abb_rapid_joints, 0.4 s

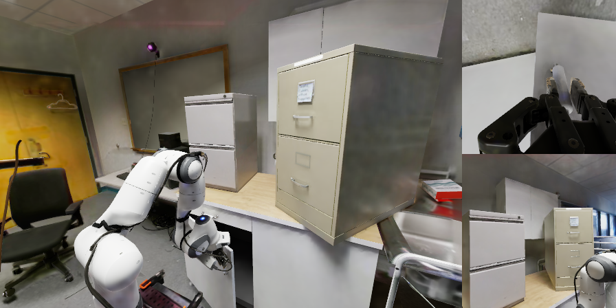R joints -2 41 2 -143 11 203 -2, 485 -29 -240, 29 -5 -96, 19 98 0, 19. Camera -168 -551 588, 81 54 -24, 54 -84 -5
MoveAbsJ [-2.1,41.3,1.9,-143.5,11.3,202.6,-2.2], vmax, fine, tool0;
g_MoveTo 19.0;

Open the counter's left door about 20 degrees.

MoveAbsJ [-1.0,40.8,1.8,-145.1,12.4,202.7,-1.7], vmax, fine, tool0;
g_MoveTo 44.7;
